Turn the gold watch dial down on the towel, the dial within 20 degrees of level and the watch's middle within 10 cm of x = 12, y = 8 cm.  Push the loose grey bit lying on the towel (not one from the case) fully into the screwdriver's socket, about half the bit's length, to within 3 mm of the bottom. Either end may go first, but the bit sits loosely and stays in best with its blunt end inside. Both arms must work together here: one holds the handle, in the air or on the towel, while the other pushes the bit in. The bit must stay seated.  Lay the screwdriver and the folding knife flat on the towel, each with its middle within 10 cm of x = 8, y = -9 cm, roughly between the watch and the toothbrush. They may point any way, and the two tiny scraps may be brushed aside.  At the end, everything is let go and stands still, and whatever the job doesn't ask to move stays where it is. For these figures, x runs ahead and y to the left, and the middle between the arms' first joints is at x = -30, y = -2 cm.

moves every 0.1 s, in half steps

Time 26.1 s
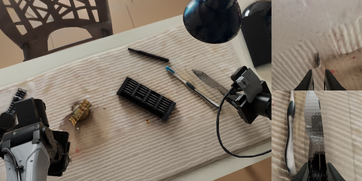C572 R568699315450574545568501574024 L454697268501600500507500600016

R499468504505500504490
R499476504
R498478506505500504490
R499476508508500503490
R499476510509500503490
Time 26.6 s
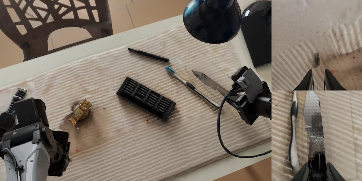C572 R568699314450575544568502574024 L454697268501600500507500600016

R500476513509500503490
R499478510508500503490
R499486508
R499492504
hold
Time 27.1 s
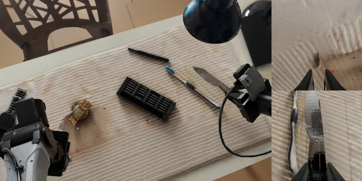C572 R568696315449572546568501574024 L454697268501600500507500600016

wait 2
R493500502
R485500501
R466500501500498500490
R450502503
R439502506503498497490
R438504508
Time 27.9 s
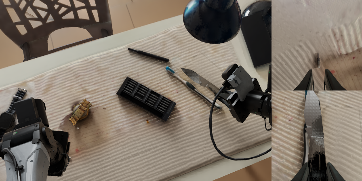C572 R558695314446572544563501577024 L454697268501600500507500600016

R437508510501504496490
R439510510499506496490
R440512513499506496490
R439510517501506496490
R439506521503506497490
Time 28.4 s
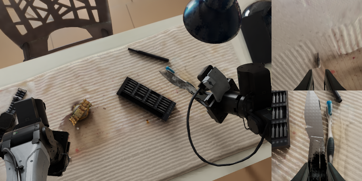C572 R544696313444573540560502580024 L454697268501600500507500600016

R441506522503508497490
R463506521503508497490
R474514520503510497490
R478522520502508494490
R481522517502506494490
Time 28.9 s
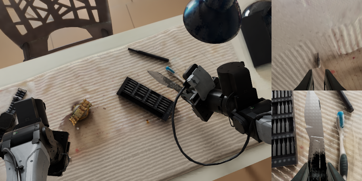C572 R536697314445574539560502580024 L454697268501600500507500600016

R488524517502506494490
R496524518504508495490
R497526516504506495490
R495524513504506495490
R496522511504504495490
